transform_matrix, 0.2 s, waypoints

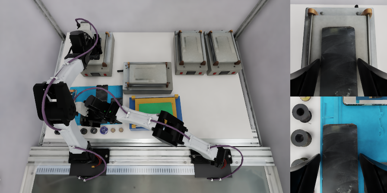R 196 318 21, -3 78 -62, 100 4 0, 73. L 578 316 122, 86 1 -51, 2 -100 1, 68. Camera 20 24 844, 34 0 -94, 0 -100 0
right matrix: -0.028 0.999 -0.030 0.196 0.621 0.041 0.783 0.318 0.784 0.003 -0.621 0.021; gripper: 0.073
left matrix: 0.515 0.018 0.857 0.578 0.017 -1.000 0.011 0.316 0.857 0.009 -0.515 0.122; gripper: 0.068

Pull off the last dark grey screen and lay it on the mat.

right matrix: -0.032 0.999 -0.025 0.197 0.572 0.039 0.819 0.316 0.820 0.012 -0.573 0.052
left gripper: 0.062
